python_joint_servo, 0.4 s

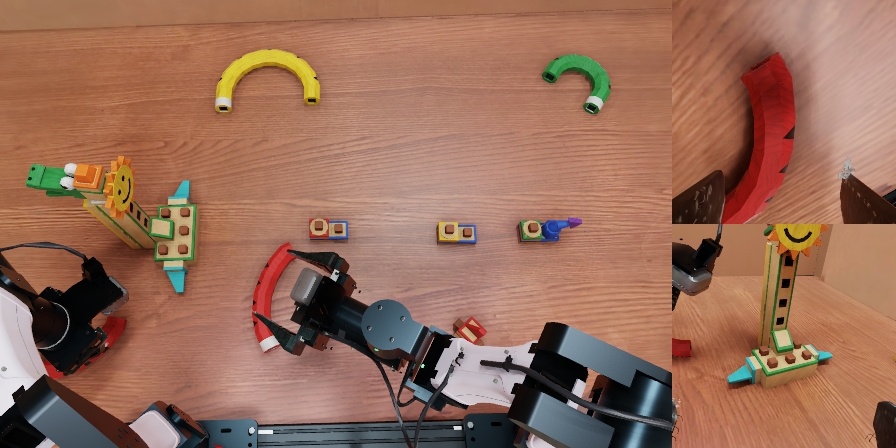R joints 60 94 22 64 0 -7, 203 107 159, 49 86 -14, 87 -47 13, 92. L joints 44 80 48 -59 1 86, 151 396 84, 0 -2 -100, -66 -75 1, 54. Camera 19 24 908, 34 1 -94, -2 -100 -1
right.servo_j([1.055, 1.634, 0.380, 1.116, -0.006, -0.127])
right.gripper.move(0.092)
left.servo_j([0.774, 1.404, 0.846, -1.032, 0.009, 1.501])
left.gripper.move(0.054)

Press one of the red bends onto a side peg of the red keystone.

left.servo_j([0.776, 1.417, 0.850, -1.009, -0.006, 1.535])
